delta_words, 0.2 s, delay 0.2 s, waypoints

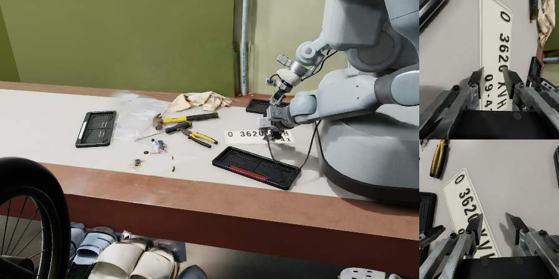R 229 705 1397, -53 83 -18, 31 39 87, 40. L 203 712 1248, -31 70 65, -3 -69 73, 31. Camera 754, 0 51 86, 100 0 0

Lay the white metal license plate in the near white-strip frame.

R left 19 near 24 tipnear 3 ccw 1 tipleft 2 open 1 L right 0 tipaway 0 close 1
